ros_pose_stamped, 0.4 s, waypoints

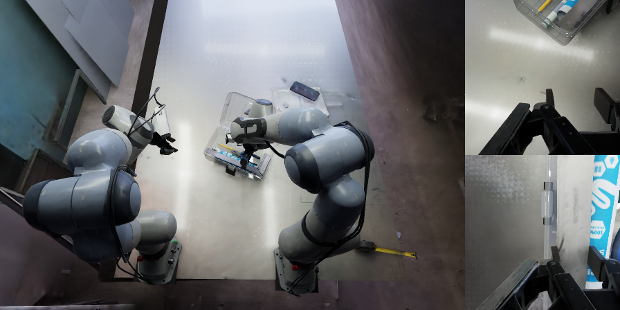R 374 -60 78, -34 15 -93, 87 -33 -37, 37. L 402 261 177, 17 -46 -87, -94 -35 0, 50. Camera -169 -17 1214, 46 1 -89, 5 -100 1
right_pose: {position: {x: 0.3738, y: -0.0602, z: 0.0778}, orientation: {x: -0.808, y: -0.557, z: 0.100, w: 0.163}}
right_gripper: {position: 0.0374}
left_pose: {position: {x: 0.4019, y: 0.2614, z: 0.1772}, orientation: {x: 0.794, y: -0.552, z: 0.208, w: 0.145}}
left_gripper: {position: 0.0503}

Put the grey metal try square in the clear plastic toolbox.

right_pose: {position: {x: 0.3730, y: -0.0625, z: 0.0757}, orientation: {x: -0.806, y: -0.560, z: 0.101, w: 0.166}}
right_gripper: {position: 0.0524}
left_pose: {position: {x: 0.4017, y: 0.2612, z: 0.1773}, orientation: {x: 0.796, y: -0.550, z: 0.208, w: 0.144}}
left_gripper: {position: 0.0500}
